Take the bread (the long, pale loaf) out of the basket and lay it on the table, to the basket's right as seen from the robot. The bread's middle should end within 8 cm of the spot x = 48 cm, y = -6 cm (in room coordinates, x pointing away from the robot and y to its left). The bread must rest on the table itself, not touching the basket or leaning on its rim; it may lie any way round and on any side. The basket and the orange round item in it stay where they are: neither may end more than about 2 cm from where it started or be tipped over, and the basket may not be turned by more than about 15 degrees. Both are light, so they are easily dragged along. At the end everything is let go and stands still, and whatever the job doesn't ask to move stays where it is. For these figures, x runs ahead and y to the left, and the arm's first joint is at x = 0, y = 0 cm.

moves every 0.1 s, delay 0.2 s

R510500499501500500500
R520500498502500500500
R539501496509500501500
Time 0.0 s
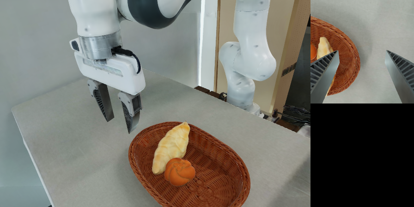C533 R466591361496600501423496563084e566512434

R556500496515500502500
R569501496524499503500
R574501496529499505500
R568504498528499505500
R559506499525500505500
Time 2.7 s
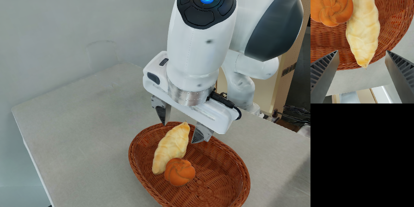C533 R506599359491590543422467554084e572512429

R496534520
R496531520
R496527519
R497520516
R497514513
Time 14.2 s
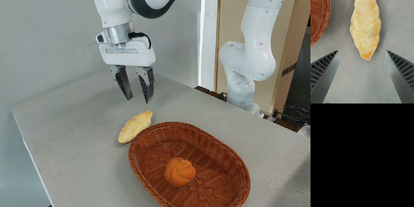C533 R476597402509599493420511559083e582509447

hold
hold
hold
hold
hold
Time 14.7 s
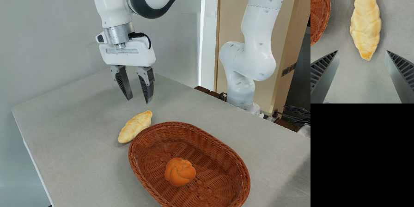C533 R476597402509599493420511559083e582509447

done
